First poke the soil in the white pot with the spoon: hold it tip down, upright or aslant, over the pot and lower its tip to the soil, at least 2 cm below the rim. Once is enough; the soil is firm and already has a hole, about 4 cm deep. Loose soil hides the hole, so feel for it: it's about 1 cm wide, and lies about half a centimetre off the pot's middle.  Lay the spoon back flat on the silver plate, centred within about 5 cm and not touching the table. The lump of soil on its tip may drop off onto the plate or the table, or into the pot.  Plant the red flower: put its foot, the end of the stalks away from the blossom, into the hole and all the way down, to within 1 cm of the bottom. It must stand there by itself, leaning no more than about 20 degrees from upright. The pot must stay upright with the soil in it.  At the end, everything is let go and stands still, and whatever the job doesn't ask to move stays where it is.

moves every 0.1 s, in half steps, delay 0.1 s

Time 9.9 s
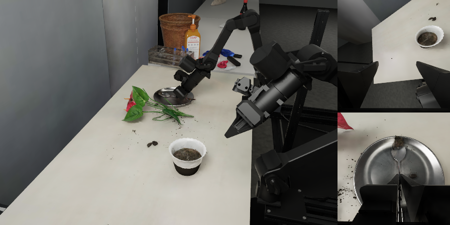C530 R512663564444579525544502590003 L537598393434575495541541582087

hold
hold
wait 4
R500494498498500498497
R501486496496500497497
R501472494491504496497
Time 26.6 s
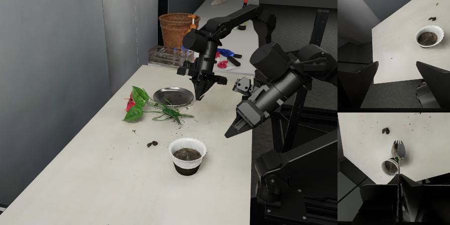C530 R528616467480587456582540540003 L537598393434575495541541582086

R497500528
R496502532504498503497
R498502532
R499502530504498503497
R497502528
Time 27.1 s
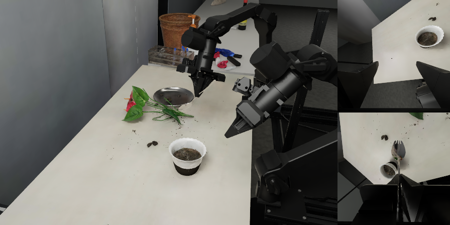C530 R528616475479588458582540542003 L537598393434575495541541582086

R497502530504500501497
R499500518
R499500518504498501497
R498500524
R496500532504498503497
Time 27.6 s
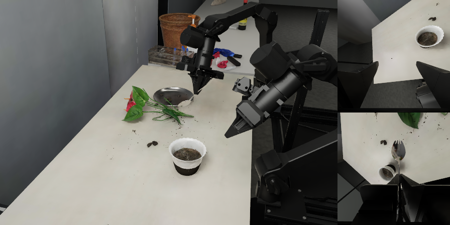C530 R527617481479589460581539544003 L537598393434575495541541582086

R498500532
R499502530504500503497
R497502530504500501497
R497502530504498501497
R497500528504498503497
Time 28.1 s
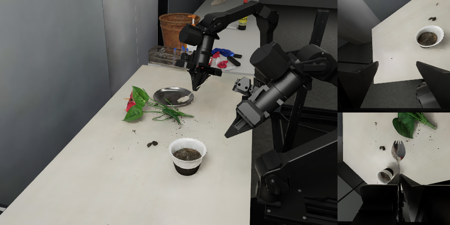C530 R527617489478590463580539546003 L537598393434575495541541582086

R499500518
R499502518
R498502524504498501497
R497504530
R497502528504498503497
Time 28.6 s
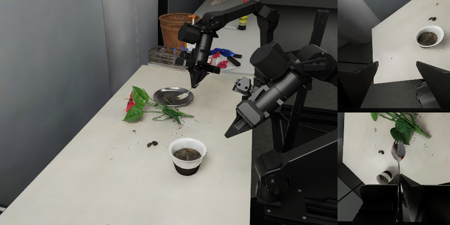C530 R526617495477591465579538548003 L537598393434575495541541582086

R497502530504498503497
R496504532
R497502530504498503497
R499504530
R499500516504500501497
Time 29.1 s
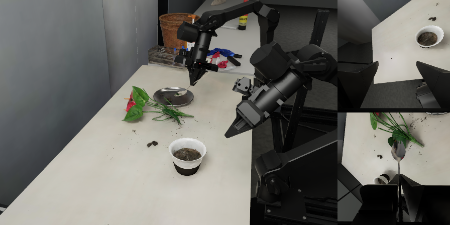C530 R525618503476591467577538550003 L537598393434575495541541582086

R498504520504500501497
R496504524
R495506530504500503497
R497504528506498503497
R497504528506498503497
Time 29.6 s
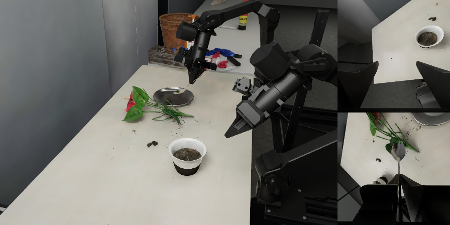C530 R525619508476592469577538552003 L537598393434575495541541582086

R497506530
R495506530504498503497
R497504530
R499502516502498500497
R495504517504498501497
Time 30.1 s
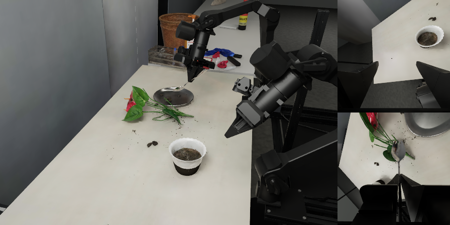C530 R524621515475592471576537554003 L537598393434575495541541582086

R494506521506498503497
R495510530506498503497
R497510530
R495508528504498503497
R495510528506498503497
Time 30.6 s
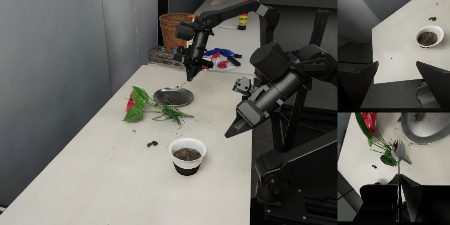C530 R523623522474593474574536556003 L537598393434575495541541582086

R495510528506498503497
R495508528504498501497
R495510528506498503497
R493512527506498503497
R493516525506498503497
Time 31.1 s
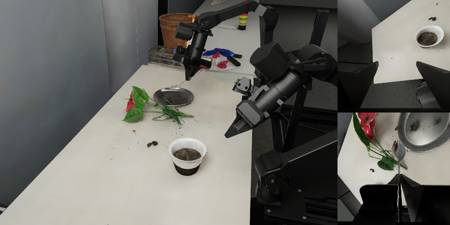C530 R522625528472593477572536559003 L537598393434575495541541582086

R493516525506498503497
R493518525506498503497
R493516527508498503497
R493516525508496501497
R494514523506496503497
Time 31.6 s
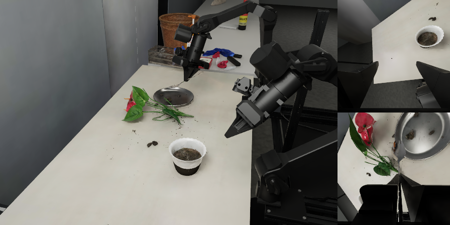C530 R521629535470594482570534563003 L537598393434575495541541582086

R494516521506498503497
R492518521506498503497
R492518521508498503497
R492520521508496503497
R492520523508498503497
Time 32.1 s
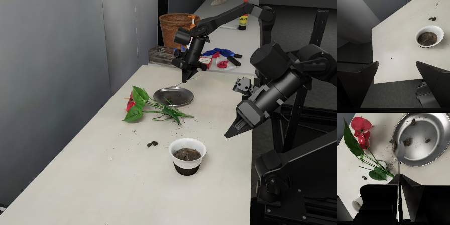C530 R519634541468594486568533566003 L537598393434575495541541582086

R492522521508496503497
R492522523508498503497
R493518519508498503497
R494518519508498503497
R494520521509496504497
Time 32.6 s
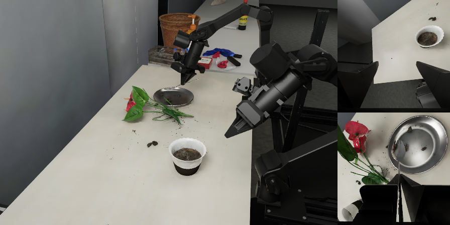C530 R518638545466594491565531569003 L537598393434575495541541582086

R492522523509496504497
R492522521511496504497
R494522521511496504497
R492520521511496504497
R496512513506498503497
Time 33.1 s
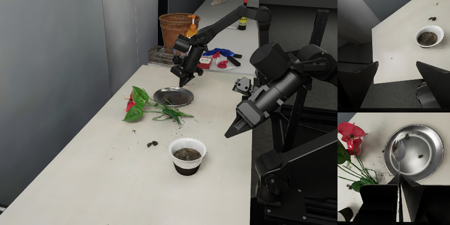C530 R516644550463593497561527574003 L537598393434575495541541582086

R496512513508496503497
R493518517511494506497
R490520521515494507497
R492522523517494507497
R495516515513496506497
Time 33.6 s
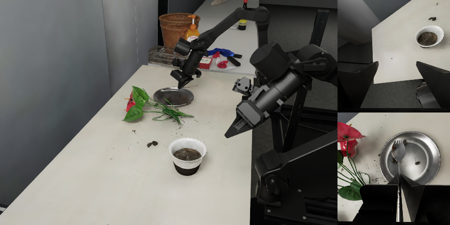C530 R515648555458591506557521580003 L537598393434575495541541582086

R493514515513494506497
R493518517513494506497
R493520519515494507497
R493518517513496506497
R495514515511496504497
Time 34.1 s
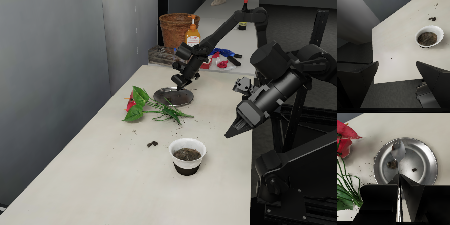C530 R513653560453587514552515584003 L537598393434575495541541582086

R496516511511496504497
R496514509509496504497
R496514509509496504497
R497512508508496503497
R497512506508498503497
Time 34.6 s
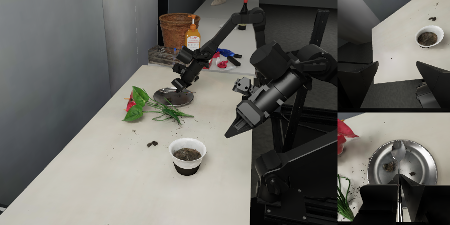C530 R512656562449584518548510587003 L537598393434575495541541582086

R499512508508498503497
R497510506506498503497
R499506504
R498506502504498501497
R500510502
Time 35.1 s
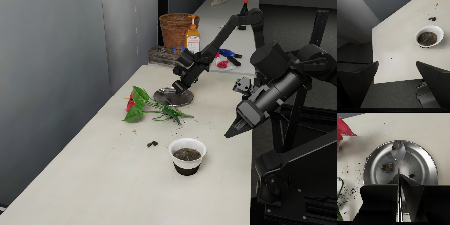C530 R512658563447582521546507588003 L537598393434575495541541582086

R500510502504498503497
R498508500504498503497
R498510500504498503497
R498510502504500503497
R500510502506500501497
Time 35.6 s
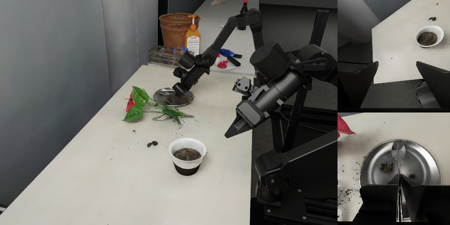C530 R512661563445581523545505589003 L537598393434575495541541582086

R500506502
R500506500504498501497
R500508502
R498506502504498503497
hold
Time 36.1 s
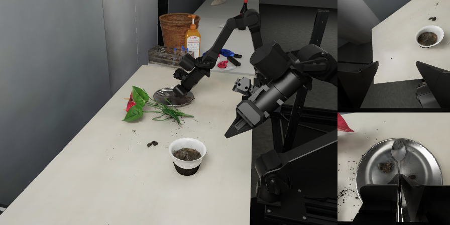C530 R512663564444579525544503590003 L537598393434575495541541582086

hold
hold
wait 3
R500500500500500500514
R500502498500500500509
R498498500500500500508
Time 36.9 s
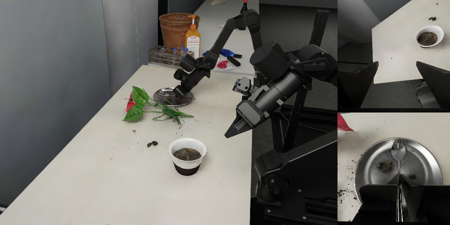C530 R512663564444579525543502590017 L537598393434575495541541582086

R500500502500500500495
hold
hold
hold
hold
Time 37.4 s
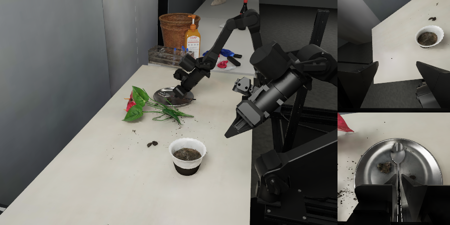C530 R511663564444579525544502590011 L537598393434575495541541582086

R500500498500500500512
R500500498500500500512
R507490497500500500510
R511480498
R514462488499500496510
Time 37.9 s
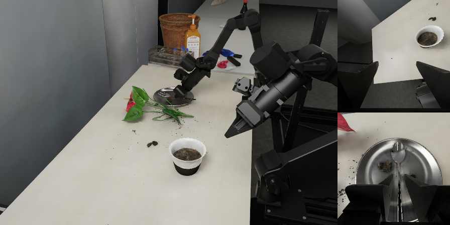C530 R513661564444579525543502590025 L537598393434575495541541582086

R515450482499498494510
R512440466500494488513
R506436454499490482508
R498436443499488471512
R491440435500486467506
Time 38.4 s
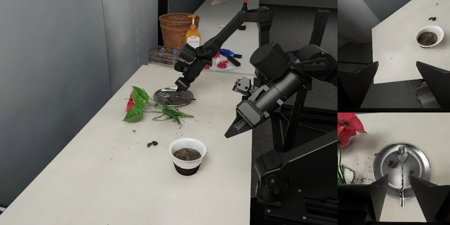C530 R514647555454586521537497593046 L537598393434575495541541582086

R489460447500490476511
R492478466501494484507
R492488474500496488500
R492486474500494488500
R492484474500494490500
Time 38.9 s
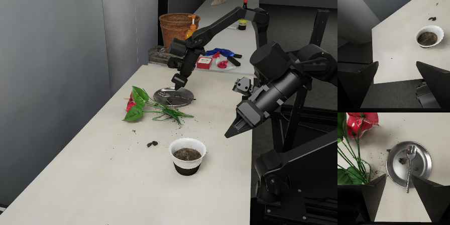C530 R512640546467592519531492595057 L537598393434575495541541582086

R492484474500496490500
R495490483499498494500
R495492483499496494505
R494490479499496492505
R490490474500496490500
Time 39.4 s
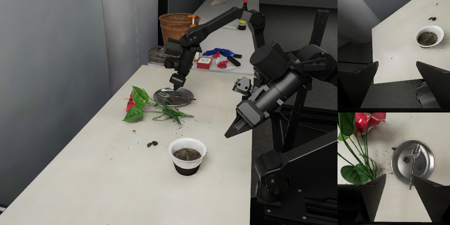C530 R511637540475595517526490596061 L537598393434575495541541582086

R491490472500496488500
R493490472500494488500
R491488472500494490500
R493492481499496494500
R493494481499496494500
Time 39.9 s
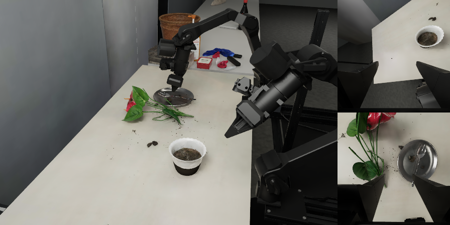C530 R509635533483597516521488597061 L537598393434575495541541582086

R492498476500496490500
R490496474500496490500
R490496474499496492500
R492498476499496492500
R493498481499496492500
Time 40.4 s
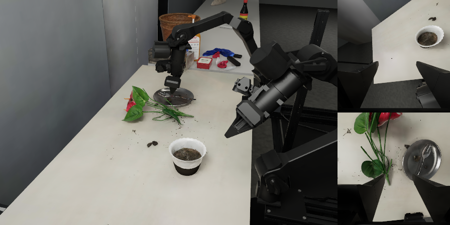C530 R507635528489598515517487598061 L537598393434575495541541582086

R493496481499496494500
R495498483501498496500
R495502485501498496500
R496504487
R494500489501498496500
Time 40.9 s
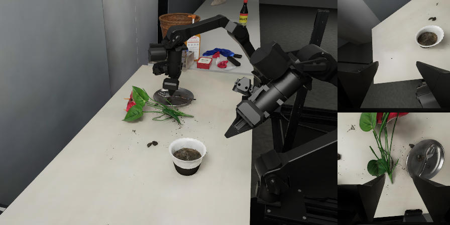C530 R505635524495599515513486598061 L537598393434575495541541582086

R496502489
R496500489499498496500
R498502489
R496500491
R497500493500498498500
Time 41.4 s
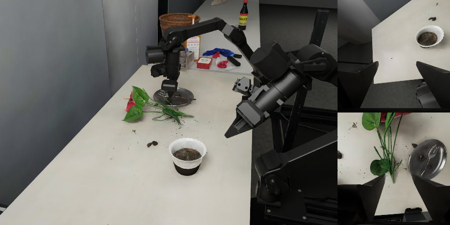C530 R505636522498599514512486598061 L537598393434575495541541582086

R496502489
R497500493500498498500
R497502491
R496502491501500496500
R496504489
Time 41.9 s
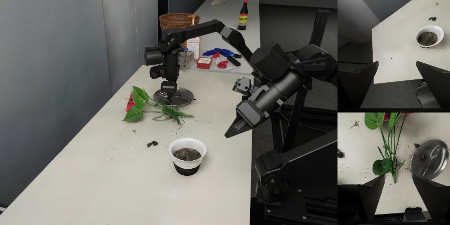C530 R503636520499599515511486598061 L537598393434575495541541582086

R496502489500498498500
R499502494
R497502495
R500500498
hold
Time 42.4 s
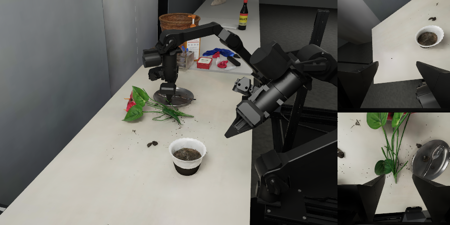C530 R503637519501599515510485598061 L537598393434575495541541582086

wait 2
R498506500500500498500
R500512502
R500520502500498498500
R500528502501498496500
R500526502501498496500
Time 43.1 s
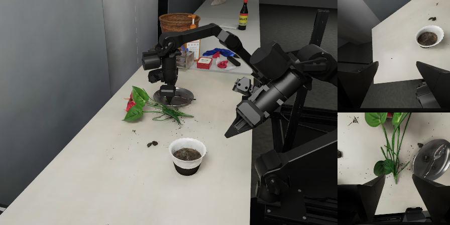C530 R503640519502599515509485598061 L537598393434575495541541582086

R502520502
R502518502501498496490
R499520504501498496490
R500518502
R502520500500498498505
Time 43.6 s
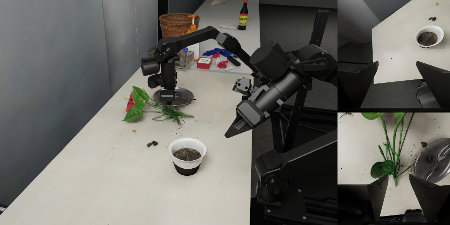C530 R503645519505599516507484598053 L537598393434575495541541582086

R502516502
R502514502500498498500
R500514502
R500508502
R500508502
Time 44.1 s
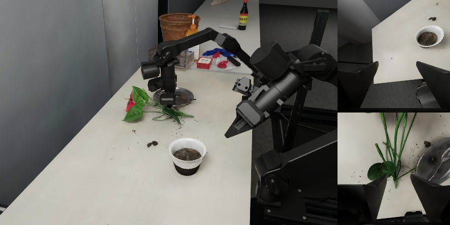C530 R503648520505599516506484598053 L537598393434575495541541582086

R500508500
R502508502500500498500
R502510500
R502510500
R502510502
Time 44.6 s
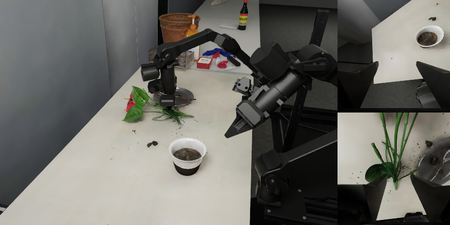C530 R503650520506599516506484598053 L537598393434575495541541582086

R500510502500500498500
R500508502
R502506502
R502508500
R500508500
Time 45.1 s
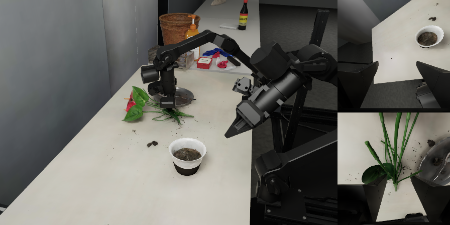C530 R504653521507598516506483598053 L537598393434575495541541582086

R500506502
R502504502500498498460
R502504500500498498460
R500502500500500498461
R500500500500500500465
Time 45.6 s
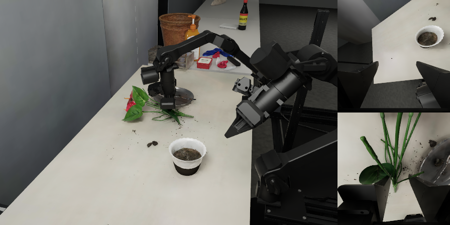C530 R503653521507598516505483598036 L537598393434575495541541582086

R502500502500500500465
R502500500500500500465
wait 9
R500494500
R500490500
R502476498497498506490
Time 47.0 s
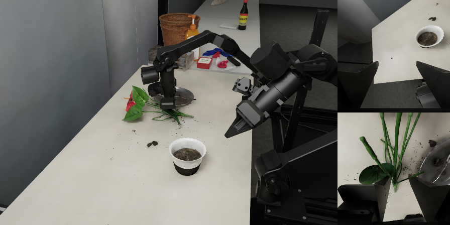C530 R504653521507598516505483598036 L537598393434575495541541582086

R502464498495496507490
R504450489492494513490
R504440478489494516490
R507432461484492522490
R506430446479490527490
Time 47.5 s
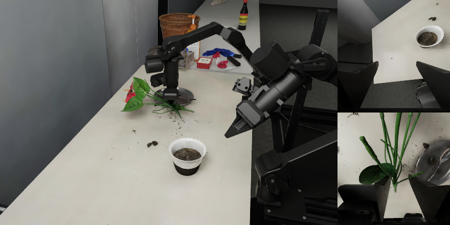C530 R505642518498599510503490599036 L537598393434575495541541582086

R507428438477490528490
R507430436476488530490
R509432439476488530490
R511438439476488530490
R511444439476490530490
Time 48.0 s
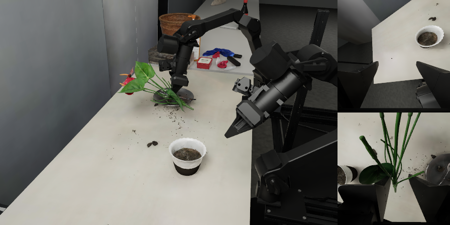C530 R506625502471595488492510599036 L537598393434575495541541582086

R511448437476490532490
R509466451482492523490
R504478464489494516490
R503488472492496511490
R503486472492496511490
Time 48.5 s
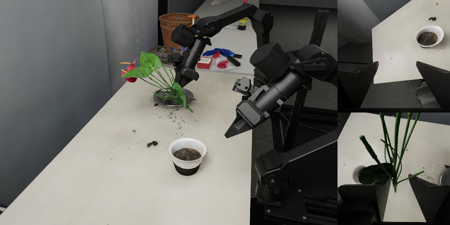C530 R508618491456585473483522596036 L537598393434575495541541582086

R503484470490496512490
R500486476492496511490
R502490476492496509490
R503492472492496509490
R504490468492496511490
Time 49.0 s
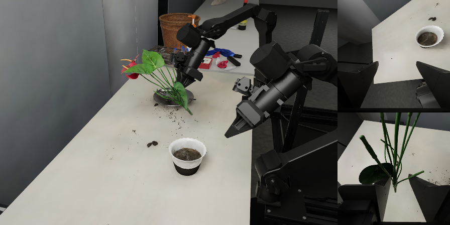C530 R509616484450580466478526594035 L537598393434575495541541582086

R503490470492498511490
R503490470492496511490
R501490472492496511490
R503492472492496511490
R503494472492498511490
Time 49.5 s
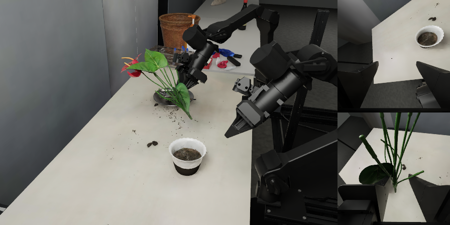C530 R509615477444572459472530591035 L537598393434575495541541582086

R503494470492496511490
R504490468492496511490
R504492468490496510490
R503490472492496511490
R503494472492496511490
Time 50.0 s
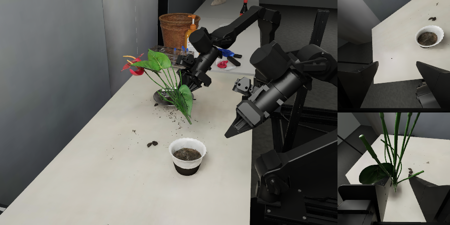C530 R510614469440564453467534588035 L537598393434575495541541582086

R503494470492496511490
R506496469490496510490
R506494469490496512490
R503496470492496513490
R503496472494496509490
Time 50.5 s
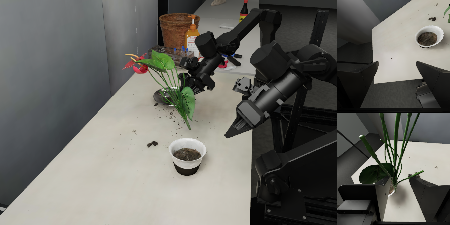C530 R511613462435554446461536584035 L537598393434575495541541582086

R503502474492496509490
R503504472492496511490
R503504470490496512490
R503504470492496511490
R504504478492498509490
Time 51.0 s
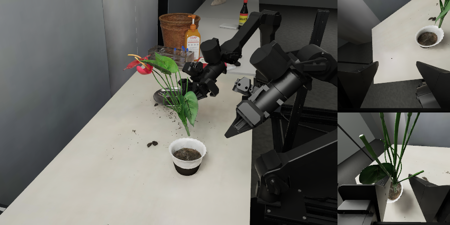C530 R511615455433545441454538580035 L537598393434575495541541582086

R503508484495498507490
R502516486495498507490
R502516486495498507490
R502512486495498505490
R502510490495498505490
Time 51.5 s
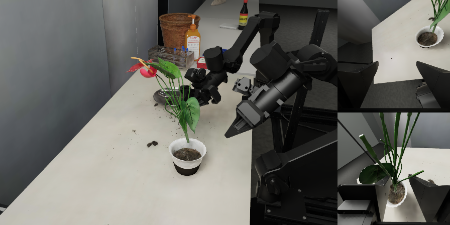C530 R512619452432539438451539578035 L537598393434575495541541582086

R502508490495498505490
R501506494
R501506494497498504490
R501508494
R501508494
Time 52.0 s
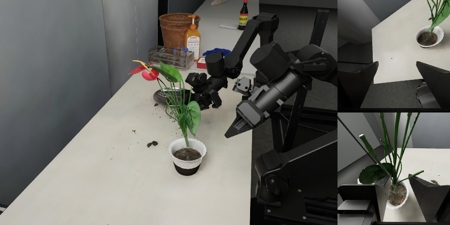C530 R512621451431535437449539577035 L537598393434575495541541582086

R501506494497498504490
R503506496
R501506496
R501504494498498502490
R501508494497500504490
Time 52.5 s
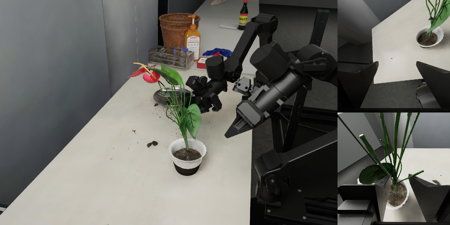C530 R512624450431533436448539576035 L537598393434575495541541582086

R501506494
R503504494
R500502498498498502490
R500504498
R501504496497498504490
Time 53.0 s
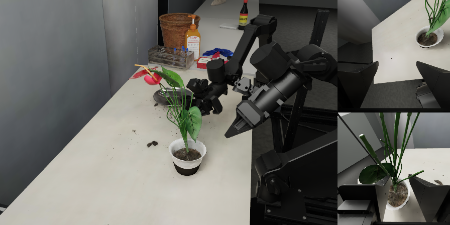C530 R513625449431531435447540575035 L537598393434575495541541582086

R501504496
R501502496
hold
hold
R500496498
R500496498
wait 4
R500504500
R498506500
R498508500
